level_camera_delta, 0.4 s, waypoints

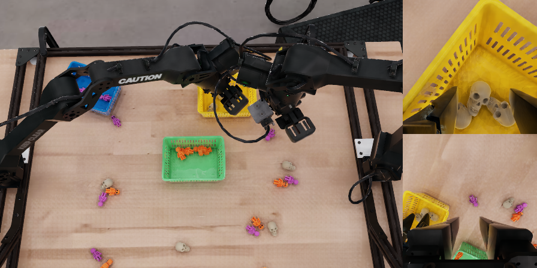R 169 868 383, 1 100 7, 47 6 -88, 29. L 67 962 491, 46 87 19, 57 -13 -81, 38. Camera 1006, -1 93 36, 100 1 0

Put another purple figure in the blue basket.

R500500500500500500501 L475449490502500495501
